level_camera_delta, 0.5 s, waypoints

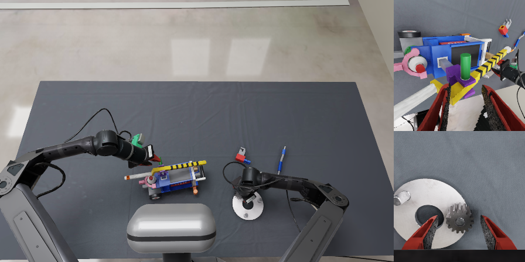R 208 1171 275, 0 100 -1, -56 1 83, 66. L -144 948 339, 51 86 5, 83 -51 20, 35. Camera 1208, 2 89 45, 100 -2 0

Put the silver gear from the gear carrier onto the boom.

R500510501500500500501 L500500500500500500501
